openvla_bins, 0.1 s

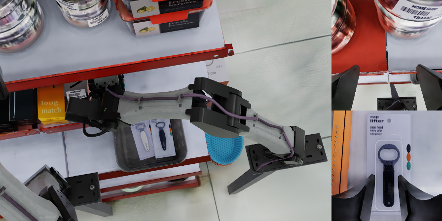R -153 -52 1155, -10 -56 82, 99 -14 2, 35. L -352 -68 749, -13 -65 75, 99 -14 6, 87. Camera 1430, 0 -29 -96

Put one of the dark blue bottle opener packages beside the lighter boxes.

137 131 121 129 129 127 144 128 128 128 128 128 128 255
